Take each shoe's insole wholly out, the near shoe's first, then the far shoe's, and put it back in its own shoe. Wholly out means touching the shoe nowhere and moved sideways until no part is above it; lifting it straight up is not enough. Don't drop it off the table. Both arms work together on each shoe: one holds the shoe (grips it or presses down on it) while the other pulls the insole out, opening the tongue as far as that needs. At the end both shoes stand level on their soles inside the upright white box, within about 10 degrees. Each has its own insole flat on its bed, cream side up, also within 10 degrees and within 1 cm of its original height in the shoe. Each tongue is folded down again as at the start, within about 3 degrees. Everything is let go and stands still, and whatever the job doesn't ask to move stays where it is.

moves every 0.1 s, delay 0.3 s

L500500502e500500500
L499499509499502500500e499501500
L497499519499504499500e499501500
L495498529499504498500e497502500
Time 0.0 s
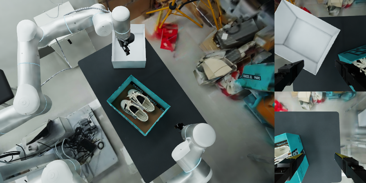C574 R573757249501600501550501413084e495685151 L477760405499600500550501414085e355684387

L492498537498504498500e496503500
L489498545498505497500e496503500
L485498552498506497500e495503500
L480498557498506497500e495504500
L477498560498506496500e495504500
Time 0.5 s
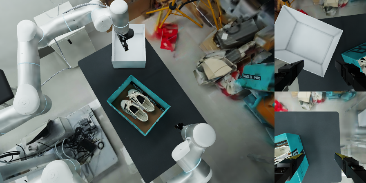C574 R573757249501600501550501413084e495685151 L475759419502600498539497408085e354685387

L472498561498507496500e494504500
L468499563499507496500e494504500
L465499562499507495500e494504500
L462500560500507495500e494504500
L458501557501506496500e494504500
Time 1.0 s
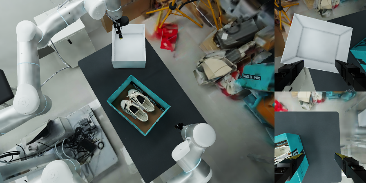C574 R573757249501600501550501413084e495685151 L465758446507600494520493402085e352687387

L458501552501505496500e495504500
L460500547501505496500e496504500
L462501541501505497500e497504500
L466501534501504497500e498503500
L471501527501503498500e498503500
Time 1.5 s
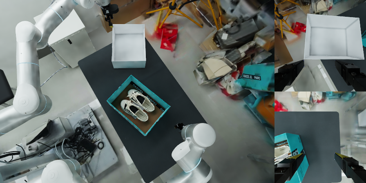C574 R573757249501600501550501413084e495685151 L447757472514599494502493400085e350688387

L477501521e498503500
L487501512500500499500e499502500
L496499505e499500500
L499500501
L499500501
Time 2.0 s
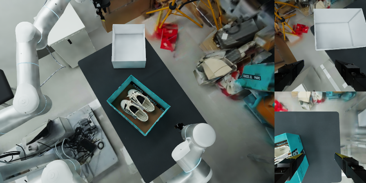C574 R573757249501600501550501413084e495685151 L435758484516598494496495400085e349689387

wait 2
R499500501e500500500
R497502504501496501500e501501501
R494503509502492501500e501501502
R490506515502489501500e503502503
R486508519502485502500e504503505
R483510523503482503500e504504506
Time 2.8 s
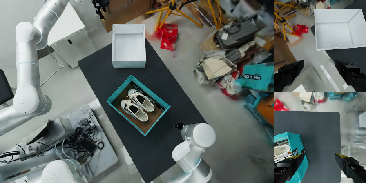C574 R573757250500600503555502416084e495685152 L434758484517598494496495400085e349689387

R481510526505480503500e504504506
R478511527505477503500e504504506
R475512528505475503500e505504507
R473512531506475503500e505505508
R471512532507474502500e505505508
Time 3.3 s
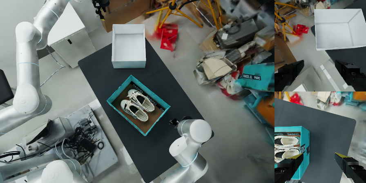C574 R565760262494599509580510441084e497687154 L434758484517598494496495400085e349689387

R470512532508472502500e505505508
R468512531508472502500e505505509
R468512530509473502500e505505509
R467511529509473502500e505505509
R467511527509474502500e505506510
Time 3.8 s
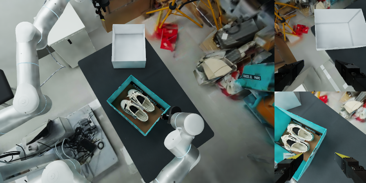C574 R552765278485597517598517489084e499689158 L434758484517598494496495400085e349689387

R467509528510474501500e505505510
R468508526510475501500e505505509
R469507523510477501500e505505509
R472507521509479501500e504504508
R473506519509481500500e504504508
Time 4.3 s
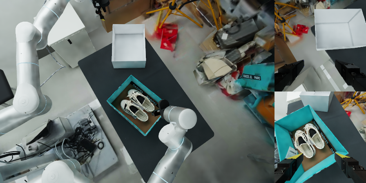C574 R537768292473593525590515541084e502691162 L434758484517598494496495400085e349689387

R475505518509483500500e503504507
R477504514507485500500e503503506
R481504512506488500500e503503506
R485502510505490501500e502502505
R488503507504493501500e502502504
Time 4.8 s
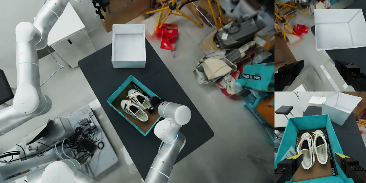C574 R525770301465589530571505571084e503692165 L434758484517598494496495400085e349689387

R493502504502496500500e501501502
R496501501e500501501
R498500501
hold
hold
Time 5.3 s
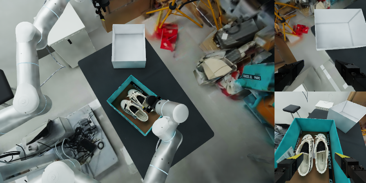C574 R521771304461587531563500578084e504693168 L434758484517598494496495400085e349689387

hold
R493511511e503498509
R481537529501500501500e509492531
R470563535e512487549
R471565519495499500500e509490544
R483540502495499500500e504495523
R496513498
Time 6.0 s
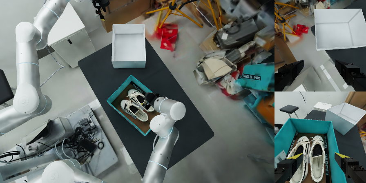C574 R517780316461585536563497577084e506691174 L434758484517598494496495400085e349689387

R502503498
R502501499
R502501499
hold
hold
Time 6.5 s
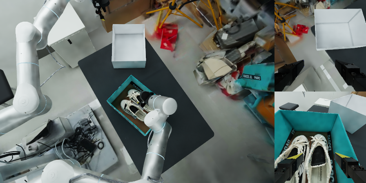C574 R512790317461587531563500578084e508689183 L434758484517598494496495400085e349689387

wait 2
R496504502
R493508505
R490511506
R490510506
R494512503
R497514502
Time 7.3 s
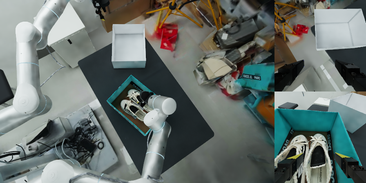C574 R511793318461587532563500578084e508690184 L434758484517598494496495400085e349689387

R498516500
R498515500
R498514500
R498512501
R498510501
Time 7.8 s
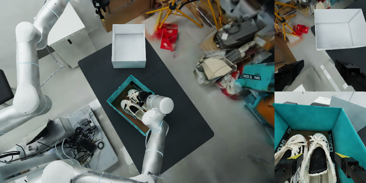C574 R509799319461587531563500578084e509693187 L434758484517598494496495400085e349689387

R498506501500499500460
R499502501500499500460
R500500501500500500460
R500499501500500500460
R500499501500500500460
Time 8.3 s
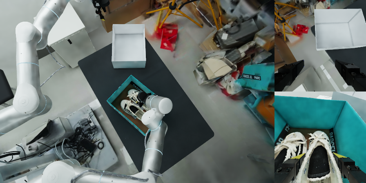C574 R509803319461587531562500578072e510695188 L434758484517598494496495400085e349689387

R500493501
R500487501
R500483501
R500482502
R499482501
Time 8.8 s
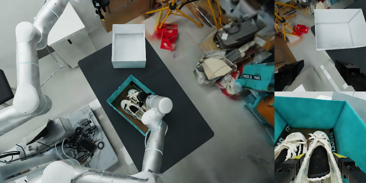C574 R509801319461587530562501578072e510694188 L434758484517598494496495400085e349689387

R499482501
R500488501
R500494502
R499498501
hold
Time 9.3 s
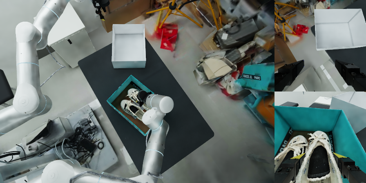C574 R509795319461587531562500578072e509691186 L434758484517598494496495400085e349689387

hold
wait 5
R501489501e499498497
R502463504501500502490e497492492
R505428508502501502490e495484486
R506402509e492477482
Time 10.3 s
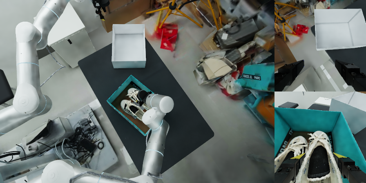C574 R508793319461587530562501578072e508689185 L434758484517598494496495400085e349689387

R505392507503500498490e491474481
R502403503503499497490e491477484
R501433502503499497490e493484489
R501469502502500498490e497493495
R500492501
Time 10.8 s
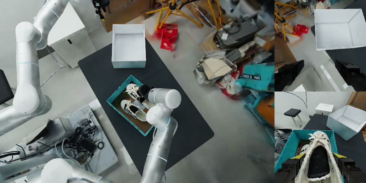C574 R508753319459586529562503578072e506682179 L434758484517598494496495400085e349689387

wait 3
R501501503e501502503
R505504515499502499490e505505513
R509506533499506498490e509511528
R509507551499508498490e512516543
R509507566499510497490e512519556
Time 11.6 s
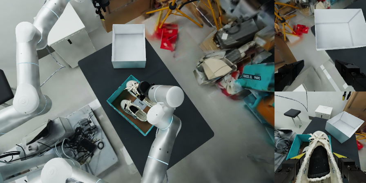C574 R510747321462587530564501577072e505680182 L434758484517598494496495400085e349689387

R507507581500512497490e510522569
R501505593501514498490e505524579
R494504601501516498490e497524586
R485501606501516498490e488523591
R474497608503517499490e479520593
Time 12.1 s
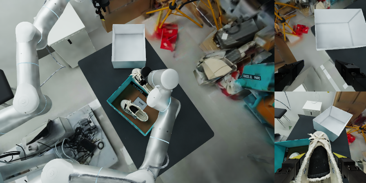C574 R515752353474590535580500560071e508688207 L434758484517598494496495400085e349689387

R464493607504518500490e469517591
R456491600503517501490e461513587
R449488593504516502490e454509581
R445486583505515503490e451506571
R445487570504514503490e450502560
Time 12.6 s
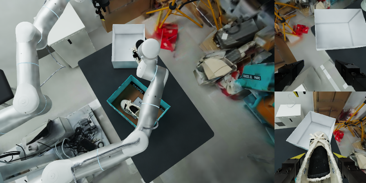C574 R504753402490590542595497530071e499697248 L434758484517598494496495400085e349689387

R450490557503512502490e452500550
R456490545502510502490e458499539
R465490532502507502490e467498528
R478491519502504502490e480498515
R493495508e492499506
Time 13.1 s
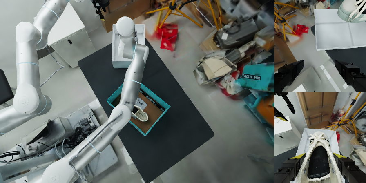C574 R481748434499588548600499504071e480699275 L434758484517598494496495400085e349689387

R501498503
R500498502
hold
R498499501
hold
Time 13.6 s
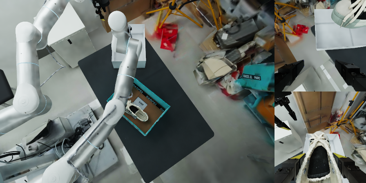C574 R476746439499587550600500501071e473698281 L434758484517598494496495400085e349689387

R498506501e500501500
R498520501e499502501
R500532499e498502501
R505533496498500498490e498502501
R506519496498500497490e500501500
R503505499
hold
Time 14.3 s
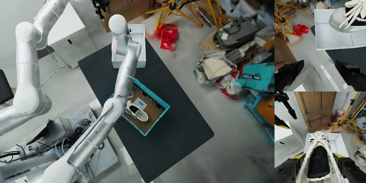C574 R475754440498587550600501501071e472699282 L434758484517598494496495400085e349689387

hold
hold
hold
R498511503e496505503
R492540511500499501490e482517514
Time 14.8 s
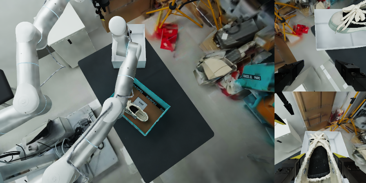C574 R475755439500587550600500501071e469702283 L434758484517598494496495400085e349689387

R488575516e465533523
R493599512e456547525
R502599502498502498490e459550519
R507568498499503499490e473537510
R509529497e488516503
R504502501
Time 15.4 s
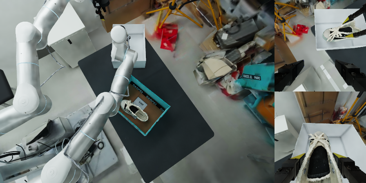C574 R471790445498587550600501502071e459713290 L434758484517598494496495400085e349689387

R504497501
R502499501
R501498501
hold
R500505500
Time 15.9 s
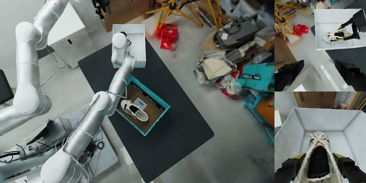C574 R474797444500587549600500501071e453721292 L434758484517598494496495400085e349689387

R501511500
R500515499
R499513500
R500511500
R501508500500501500514
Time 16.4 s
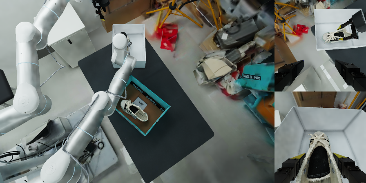C574 R474800444500587550600500501071e452722292 L434758484517598494496495400085e349689387

R501504500500501500508
R500501500500500500505
hold
R500502499
hold
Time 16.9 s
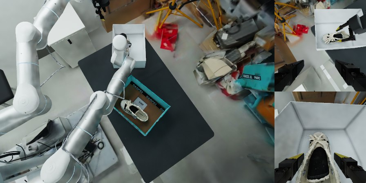C574 R474802444500587550600500500079e449724293 L434758484517598494496495400085e349689387

hold
R500495498
R500489496
R502484496
R502484496
R500485496
R499486496
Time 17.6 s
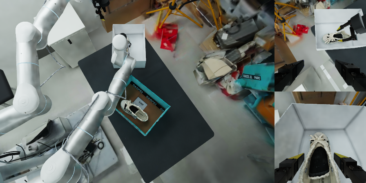C574 R474799443500587550600501500079e454722291 L434758484517598494496495400085e349689387

R500486495
R500486495
R500492497
R500497499
hold
